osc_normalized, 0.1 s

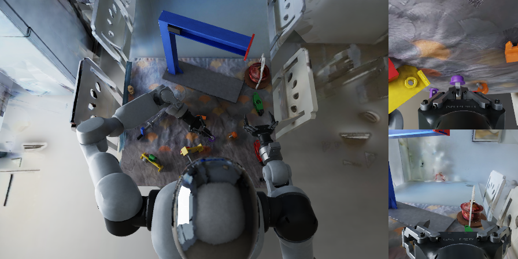R 423 -230 161, 95 13 -27, 14 -99 1, 102. L 343 -36 34, -46 -73 -51, 86 -52 -2, 10. Camera -8 28 1217, 31 1 -95, 2 -100 -1

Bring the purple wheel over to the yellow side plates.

[0.000, 0.000, 0.000, 0.000, 0.000, 0.000, -1.00, -0.002, -0.005, -0.019, -0.016, -0.002, 0.014, 1.00]
